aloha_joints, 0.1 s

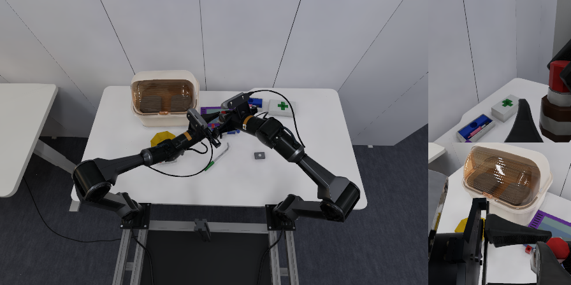R joints 46 70 -72 -10 41 15, 282 -64 398, 62 55 -56, 60 -79 -11, 17. L joints -50 85 -47 7 -32 -2, 288 -52 360, 60 -80 -3, -80 -59 -4, 45. Camera -175 -42 1079, 45 2 -89, 1 -100 -2
[-0.876, 1.480, -0.827, 0.128, -0.554, -0.041, 0.45, 0.802, 1.221, -1.256, -0.170, 0.713, 0.267, 0.17]

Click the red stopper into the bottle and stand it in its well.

[-0.864, 1.390, -0.737, 0.155, -0.542, -0.066, 0.47, 0.802, 1.221, -1.256, -0.170, 0.713, 0.267, 0.00]
